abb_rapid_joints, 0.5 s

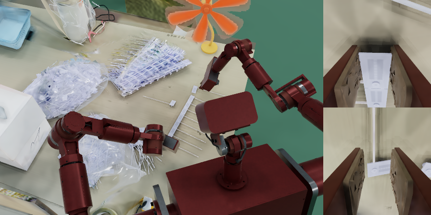R joints -9 84 67 -44 34 86 136, 626 -211 44, 18 24 -95, -83 56 -2, 18. L joints -33 91 35 -102 -76 46 114, 387 56 17, 20 -19 -96, 70 72 0, 19. Camera -138 226 1161, 52 -16 -84, -29 -96 0
T_ROB_R: MoveAbsJ [-8.6,84.0,67.1,-43.8,34.1,85.6,135.7], vmax, fine, tool0;
T_ROB_R: g_MoveTo 18.1;
T_ROB_L: MoveAbsJ [-32.9,90.7,34.9,-101.9,-75.7,45.6,114.1], vmax, fine, tool0;
T_ROB_L: g_MoveTo 18.8;

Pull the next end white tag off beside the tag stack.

T_ROB_R: MoveAbsJ [-8.9,84.4,67.8,-39.4,33.3,82.6,134.8], vmax, fine, tool0;
T_ROB_R: g_MoveTo 18.0;
T_ROB_L: g_MoveTo 11.1;
